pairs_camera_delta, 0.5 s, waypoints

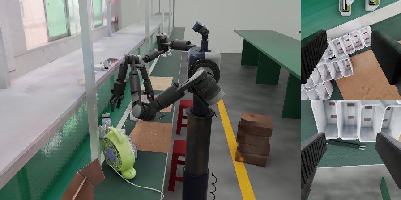R 24 33 2187, 28 92 27, 21 -33 92, 59. L -220 53 1750, -23 86 45, 50 -29 82, 52. Camera 874, 0 -94 -34

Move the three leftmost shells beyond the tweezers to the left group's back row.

R: position x=-3 y=+46 z=+14 rotation rx=-0.2 ry=-0.4 rz=-0.1 grip=-7 | L: position x=+0 y=+0 z=+0 grip=+2
